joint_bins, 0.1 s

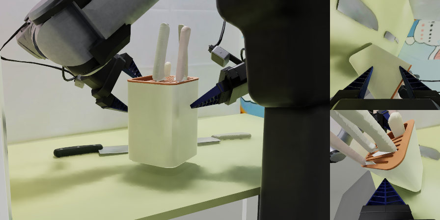R joints 13 -21 37 -132 -52 50 -104, 187 105 167, 27 90 -33, 70 -43 -58, 0. L joints -14 51 0 -95 101 88 61, 314 192 174, 3 -78 -63, 32 -59 74, 81. Camera -578 635 337, 85 -50 -19, -51 -86 0

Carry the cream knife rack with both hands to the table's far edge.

128 125 124 123 125 131 130 0 127 128 129 122 128 126 119 197
